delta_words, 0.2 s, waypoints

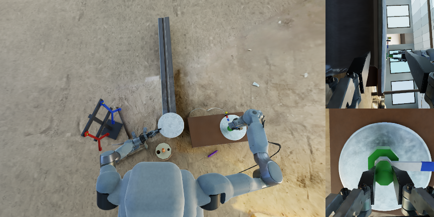R 541 1285 333, -2 100 4, -30 -4 95, 22. L -32 1379 337, 90 -8 43, -7 -100 -4, 46. Camera 1516, -1 93 36, 100 1 0

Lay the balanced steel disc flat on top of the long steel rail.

R left 183 up 3 away 16 tipnear 1 ccw 29 tipright 3 close 22 L left 89 up 38 near 21 tipaway 0 open 1
